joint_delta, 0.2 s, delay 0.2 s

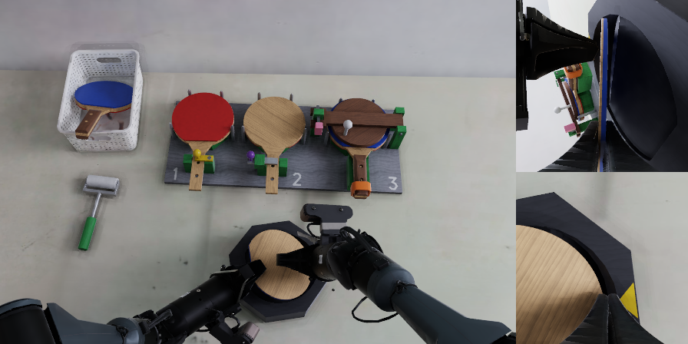R joints 31 95 -44 1 26 28, 280 -140 65, 28 16 -95, 5 -99 -15, 0. L joints -58 110 -30 -12 -51 104, 252 -36 92, 62 -68 -39, -10 42 -90, 4. Camera -2 -50 946, 46 2 -89, 4 -100 0

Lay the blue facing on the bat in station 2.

R471456475502563469500 L508447512500537515496
